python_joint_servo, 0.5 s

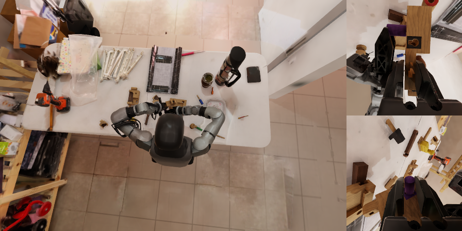R joints -89 -44 102 -3 -47 -12 -11, 218 67 91, -4 85 -52, -35 48 81, 16. L joints -73 76 -48 -41 95 -64 -6, 246 67 147, 39 -46 -80, 90 40 21, 14. Camera -8 -13 1044, 21 3 -98, 12 -99 -1
right.servo_j([-1.549, -0.769, 1.787, -0.055, -0.814, -0.207, -0.190])
right.gripper.move(0.016)
left.servo_j([-1.283, 1.324, -0.842, -0.709, 1.656, -1.112, -0.102])
left.gripper.move(0.014)

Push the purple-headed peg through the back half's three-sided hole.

right.servo_j([-1.554, -0.766, 1.787, -0.039, -0.812, -0.225, -0.198])
right.gripper.move(0.029)
left.servo_j([-1.283, 1.324, -0.846, -0.709, 1.656, -1.113, -0.096])
left.gripper.move(0.000)
